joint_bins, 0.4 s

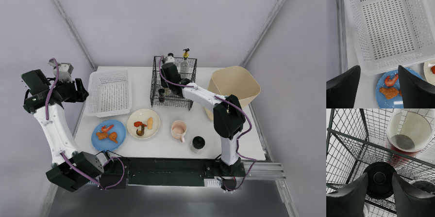R joints 39 117 94 -6 21 11, 482 10 179, 87 23 -44, 26 -97 1, 36. L joints 35 67 75 -50 32 25, 285 412 290, 83 -6 -56, -7 -100 0, 56. Camera -123 10 837, 51 2 -86, 2 -100 -1

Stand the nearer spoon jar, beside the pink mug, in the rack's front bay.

134 91 119 99 125 126 105 128 128 128 128 128 128 165
